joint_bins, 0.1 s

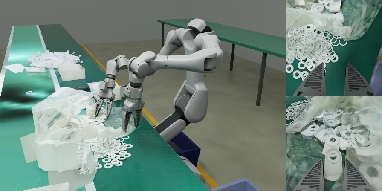R joints -58 -25 -26 -104 -14 -71 60, 596 -73 26, 37 46 -81, 77 -64 -1, 65. L joints 2 68 83 -99 -13 49 -77, 535 324 119, 7 -16 -98, -94 -34 -1, 66. Camera 968 1682 810, -33 -88 -34, -94 35 0

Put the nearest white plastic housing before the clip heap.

128 128 128 128 128 128 128 89 128 128 128 128 128 128 128 140
